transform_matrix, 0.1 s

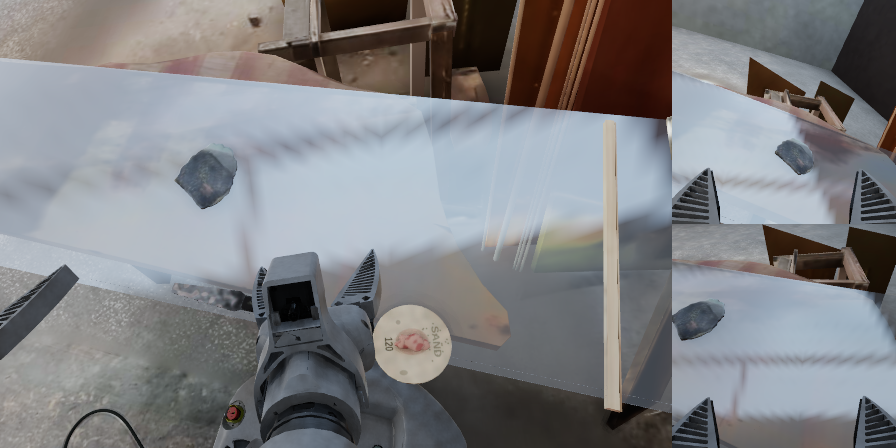R 461 -4 65, 72 27 -64, 35 -94 0, 119. L 354 265 161, 93 2 -37, 14 -94 32, 119. Camera 287 -126 544, 43 21 -88, 23 -97 -12
right matrix: 0.601 0.350 0.718 0.461 0.225 -0.937 0.268 -0.004 0.767 0.000 -0.642 0.065; gripper: 0.119
left matrix: 0.346 0.144 0.927 0.354 0.347 -0.938 0.016 0.265 0.872 0.317 -0.374 0.161; gripper: 0.119

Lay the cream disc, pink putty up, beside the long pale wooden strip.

right matrix: 0.621 0.249 0.743 0.419 0.160 -0.968 0.191 -0.063 0.767 0.000 -0.641 0.059; gripper: 0.120
